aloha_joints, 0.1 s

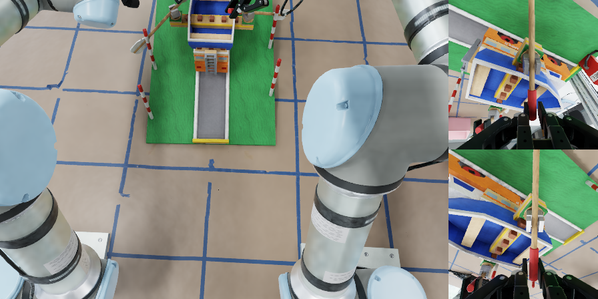R joints 96 -60 64 -84 -61 -303, 632 -41 269, -20 47 -86, -82 -56 -12, 17. L joints -94 -108 -93 -39 62 232, 682 67 279, 39 -50 -77, 87 48 13, 18. Camera -4 -44 900, 39 1 -92, 5 -100 1
[-1.644, -1.880, -1.627, -0.680, 1.075, 4.042, 0.20, 1.680, -1.048, 1.111, -1.460, -1.058, -5.289, 0.20]

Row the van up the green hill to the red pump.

[-1.644, -1.880, -1.627, -0.680, 1.075, 4.042, 0.21, 1.672, -1.062, 1.141, -1.513, -1.031, -5.222, 0.20]
